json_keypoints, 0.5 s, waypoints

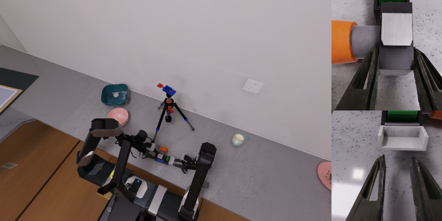R 228 -177 38, -10 89 -44, 99 10 -3, 23. L 213 -46 56, 7 -82 -57, -100 -9 0, 32. Camera -161 -277 1152, 54 24 -81, 41 -91 0
{"right": {"points": [240.5, -284.0, 91.2, 206.7, -179.4, 38.6, 249.2, -175.1, 37.2]}, "left": {"points": [204.1, 52.7, 124.1, 187.1, -48.1, 56.1, 239.0, -43.4, 56.1]}}

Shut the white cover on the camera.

{"right": {"points": [241.0, -267.9, 121.8, 209.0, -167.1, 61.4, 250.4, -162.8, 61.0]}, "left": {"points": [204.2, 52.7, 124.1, 203.3, -46.7, 56.1, 223.2, -44.9, 56.1]}}
